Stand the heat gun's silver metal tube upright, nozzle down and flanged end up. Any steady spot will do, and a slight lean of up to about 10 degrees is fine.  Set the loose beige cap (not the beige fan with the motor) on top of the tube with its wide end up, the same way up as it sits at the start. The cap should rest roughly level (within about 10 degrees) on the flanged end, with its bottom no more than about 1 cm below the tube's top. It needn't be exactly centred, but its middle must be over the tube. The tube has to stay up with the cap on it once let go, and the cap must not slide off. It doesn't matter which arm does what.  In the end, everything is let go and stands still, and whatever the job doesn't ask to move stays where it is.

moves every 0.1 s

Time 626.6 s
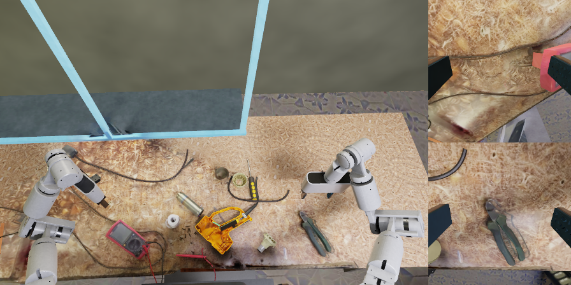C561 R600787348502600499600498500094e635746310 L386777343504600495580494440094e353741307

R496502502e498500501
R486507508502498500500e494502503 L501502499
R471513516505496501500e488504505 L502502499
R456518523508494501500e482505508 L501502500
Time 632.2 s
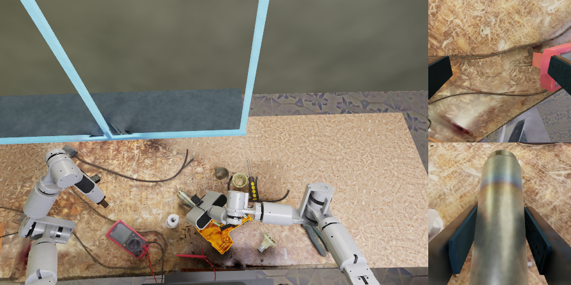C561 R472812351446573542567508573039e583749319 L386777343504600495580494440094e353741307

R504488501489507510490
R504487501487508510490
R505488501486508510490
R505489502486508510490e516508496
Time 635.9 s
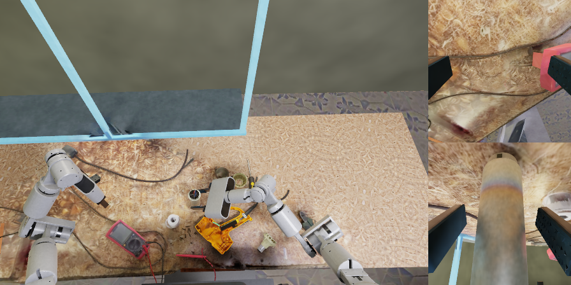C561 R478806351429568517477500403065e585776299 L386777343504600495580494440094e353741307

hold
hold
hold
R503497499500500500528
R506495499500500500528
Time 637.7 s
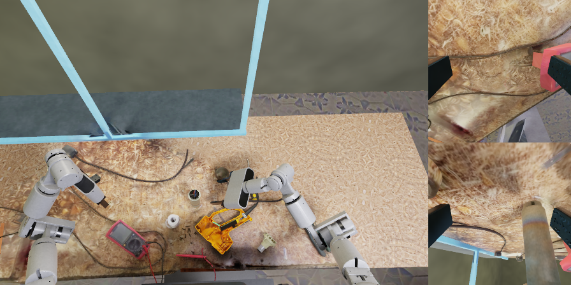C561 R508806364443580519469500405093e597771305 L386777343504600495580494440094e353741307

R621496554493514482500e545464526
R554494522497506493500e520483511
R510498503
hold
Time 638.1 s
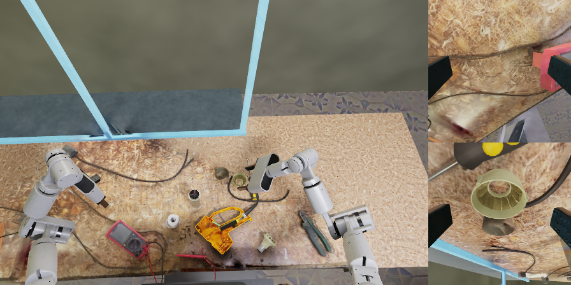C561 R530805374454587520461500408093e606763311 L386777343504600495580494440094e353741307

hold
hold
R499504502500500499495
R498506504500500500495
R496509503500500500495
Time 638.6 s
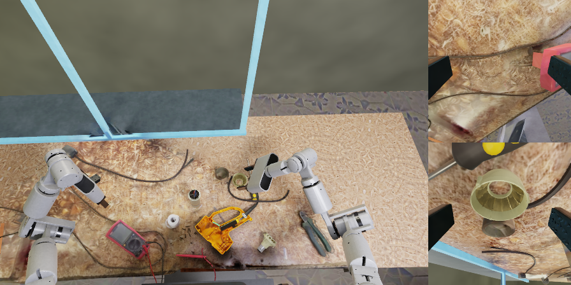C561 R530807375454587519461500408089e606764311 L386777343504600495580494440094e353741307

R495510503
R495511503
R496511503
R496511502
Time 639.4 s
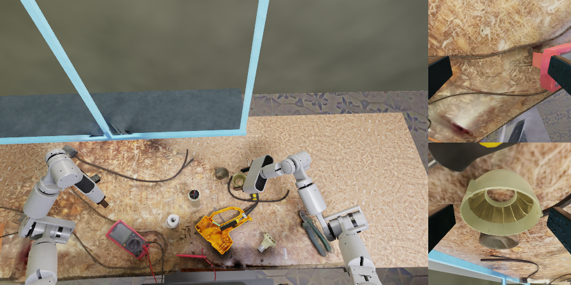C561 R526814377454587519461500408087e602765310 L386777343504600495580494440094e353741307

R499504501500500500493
R500501500500500500493
R500500500500500500487
R500500500500500500487
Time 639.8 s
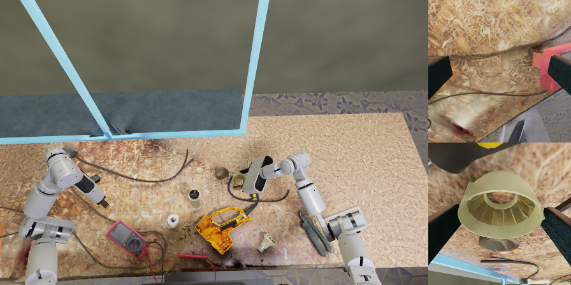C561 R526815377454587519461500408073e602766310 L386777343504600495580494440094e353741307

R500500500500500500487
R500500500500500500487
R500500500500500500487
R500500500500500500487
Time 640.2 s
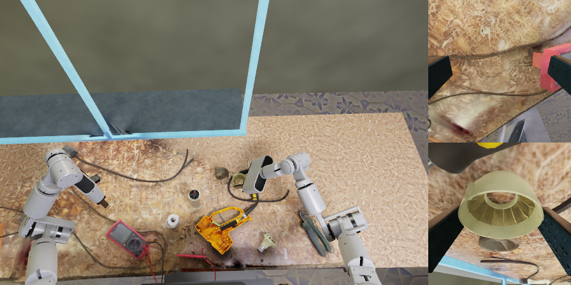C561 R526815377454587519461500408066e602766310 L386777343504600495580494440094e353741307

R500500500500500500493
R500500500500500500493
R500496500500500500493
R500492500
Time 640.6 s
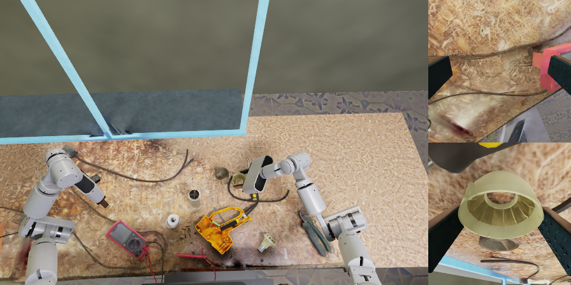C561 R526814377454587519461500408066e602765310 L386777343504600495580494440094e353741307

R499489500
R500487500
R500487500
R500487500
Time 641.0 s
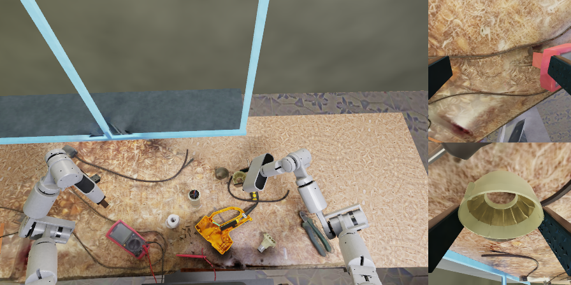C561 R526809377455587519461500408067e602764311 L386777343504600495580494440094e353741307

R500492500
R500497501
hold
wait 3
R489492497500499500490e492498503
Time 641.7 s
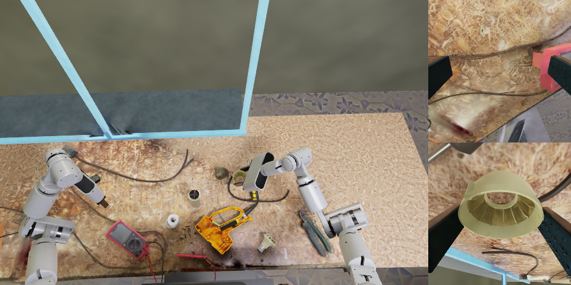C561 R526808377455587519461501408066e600762312 L386777343504600495580494440094e353741307

R463472490500496501490e472491510
R436448480500491502490e450482516
R423432470500488501490e435472517
R425429462500488500490e432467513
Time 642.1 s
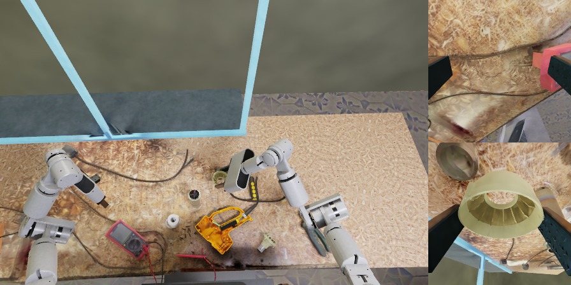C561 R500785366451586513474499403066e581755317 L386777343504600495580494440094e353741307

R440439461501490499490e442469506
R463461472501494499490e463480501
R486485488e486492500
R497497498
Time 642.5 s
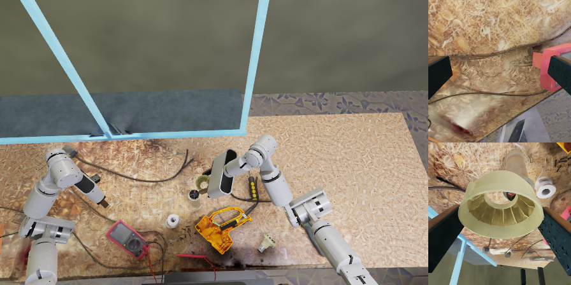C561 R487771356451587510481500402066e567747318 L386777343504600495580494440094e353741307

hold
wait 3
R496501498
R493503496
R491505496
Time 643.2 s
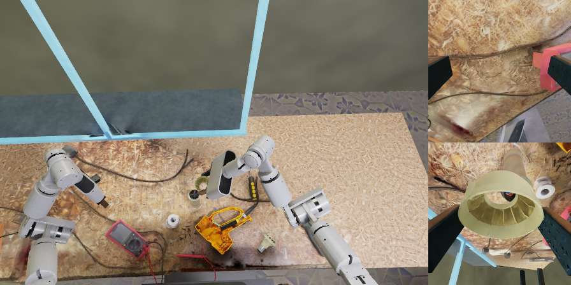C561 R486772355451587510481500402066e566747317 L386777343504600495580494440094e353741307

R490506495
R489506495
R489506495
R490507495
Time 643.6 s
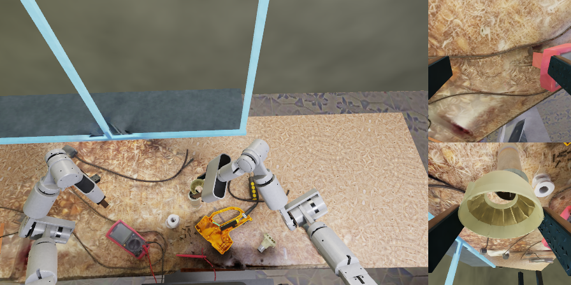C561 R482775353451587510481500402066e564748316 L386777343504600495580494440094e353741307

R490507495
R491508496
R492509496
R494510497
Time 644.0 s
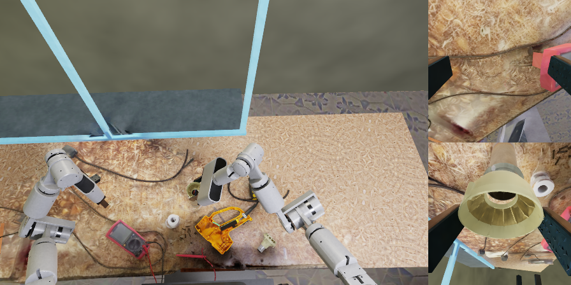C561 R478779351451587510481500402066e562750314 L386777343504600495580494440094e353741307

R496510498
R498508499
R499507500
R500506500
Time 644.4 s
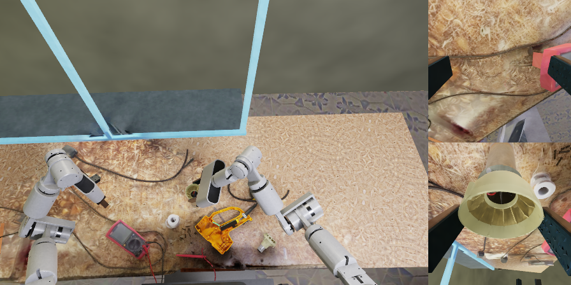C561 R477782350451587510481500402066e562752313 L386777343504600495580494440094e353741307

R500505500
R500503500500500500522
R500501500500500500522
R500500500500500500514
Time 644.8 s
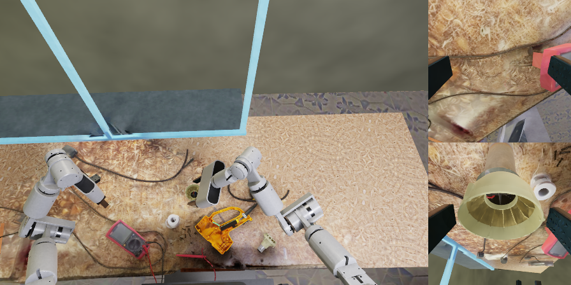C561 R477783350451587510481500402087e562752312 L386777343504600495580494440094e353741307

hold
hold
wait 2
R502497500500499500506
R504493499500500500506
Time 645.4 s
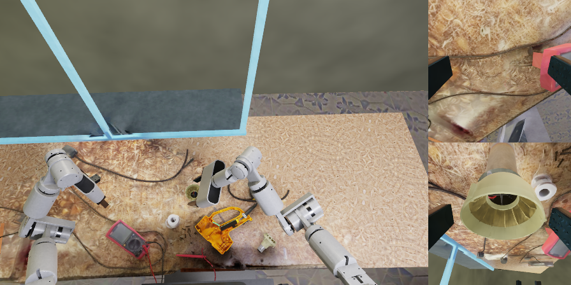C561 R478782351452587510481500402092e562752313 L386777343504600495580494440094e353741307

R506490499
R506489499
R506489499
R507488499
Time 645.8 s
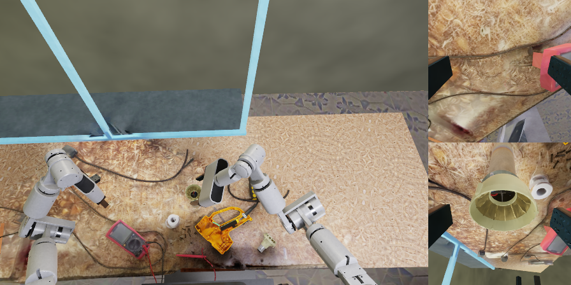C561 R480778350452587510481500402093e563751314 L386777343504600495580494440094e353741307

R507488499
R506488498
R506488498
R507489499
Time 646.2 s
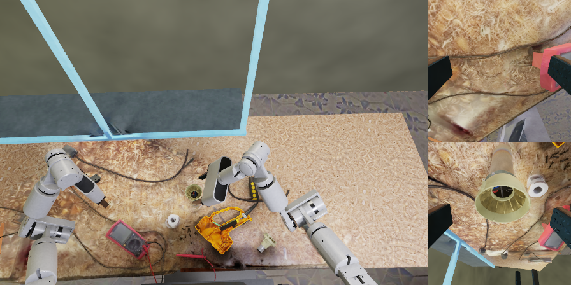C561 R483773350452587510481500402093e564749315 L386777343504600495580494440094e353741307

R504494500
R501498500
hold
hold
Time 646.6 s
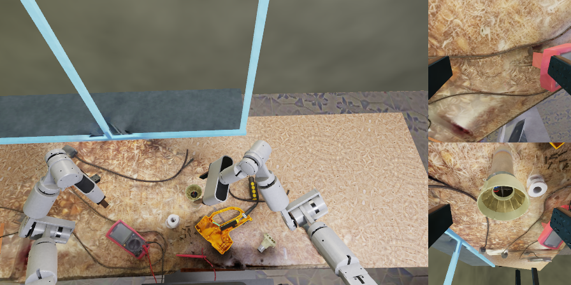C561 R484772350452587510481500402093e564748316 L386777343504600495580494440094e353741307

hold
hold
hold
hold
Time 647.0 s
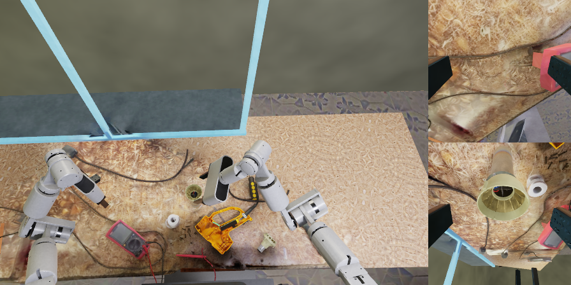C561 R484772350452587510481500402093e564748316 L386777343504600495580494440094e353741307

hold
hold
hold
hold
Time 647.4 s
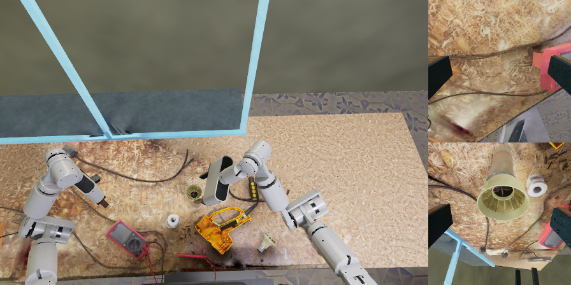C561 R484772350452587510481500402093e564748316 L386777343504600495580494440094e353741307

hold
hold
hold
hold
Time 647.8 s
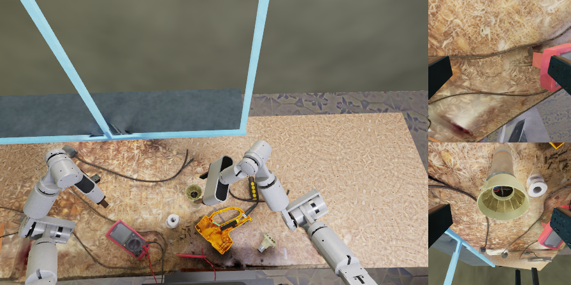C561 R484772350452587510481500402093e564748316 L386777343504600495580494440094e353741307

done
